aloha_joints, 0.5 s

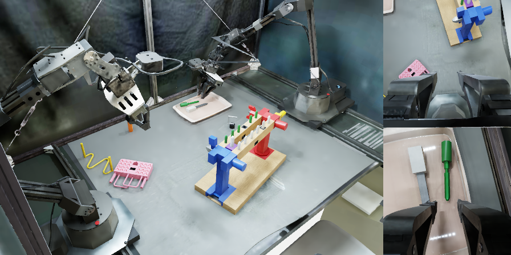R joints -60 16 24 39 35 -76, 338 -176 35, 10 47 -88, 98 -20 0, 24. L joints -6 -50 28 1 85 -1, -11 295 304, -3 -46 -89, -100 9 -1, 29. Camera -573 586 755, 63 -49 -60, -62 -79 0
[-0.101, -0.880, 0.486, 0.010, 1.486, -0.017, 0.47, -1.041, 0.282, 0.414, 0.679, 0.605, -1.334, 0.38]

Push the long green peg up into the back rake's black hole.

[-0.101, -0.880, 0.486, 0.010, 1.486, -0.017, 0.46, -1.016, 0.336, 0.399, 0.737, 0.553, -1.361, 0.39]
